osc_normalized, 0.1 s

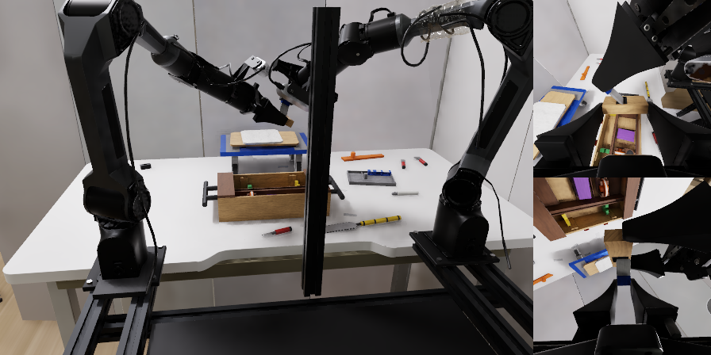R 288 -27 275, 67 44 -60, -11 86 50, 20. L 261 2 242, 12 -86 -50, -99 -14 -1, 67. Camera -617 126 475, 91 -10 -40, -11 -99 0

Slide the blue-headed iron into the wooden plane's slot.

[0.019, -0.010, 0.009, -0.004, 0.007, 0.010, 1.00, 0.002, -0.001, 0.002, 0.000, 0.000, 0.000, 0.46]
